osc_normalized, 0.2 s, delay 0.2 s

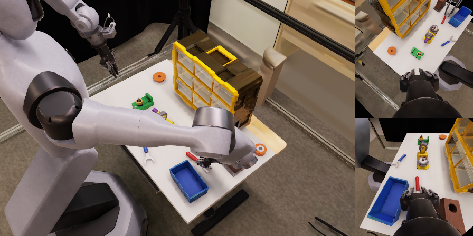R 413 -257 29, -10 57 -82, 98 18 0, 35. L 341 261 172, 17 -20 -97, -76 -64 0, 20. Camera -55 -728 1128, 38 50 -78, 79 -61 0

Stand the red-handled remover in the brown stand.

[0.001, -0.002, -0.001, 0.000, 0.000, 0.000, 0.21, 0.000, 0.000, 0.000, 0.000, 0.000, 0.000, 0.54]
